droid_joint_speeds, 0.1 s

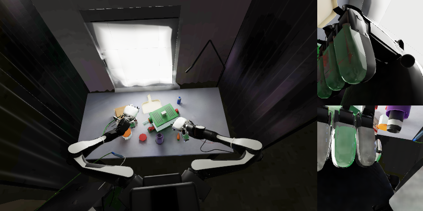R joints -26 -29 26 -56 -10 -11, 289 -155 145, -43 44 -79, -83 -53 16, 97, tips 43 132 72, 44 9 77, 23 73 8, 36 71 -7, 49 71 -22. L joints 30 -45 43 -58 -28 119, 442 163 154, 6 -41 -91, 94 -28 19, 95, tips 20 -133 77, 22 -11 83, 18 -73 13, 35 -70 1, 50 -70 -13. Camera -133 8 1280, 51 -2 -86, -9 -100 -2

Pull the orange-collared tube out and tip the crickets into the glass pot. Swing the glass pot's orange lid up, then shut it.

[0.08, -0.12, 0.02, 0.05, -0.10, -0.05, 0.00, 0.000, 0.000, 0.000, 0.000, 0.000, 0.000, 0.000, 0.000, 0.000, 0.000, 0.000, 0.000, 0.000, 0.000, 0.000, 0.07, 0.03, 0.00, 0.25, 0.01, -0.24, 0.00, 0.000, 0.000, 0.000, 0.000, 0.000, 0.000, 0.000, 0.000, 0.000, 0.000, 0.000, 0.000, 0.000, 0.000, 0.000]
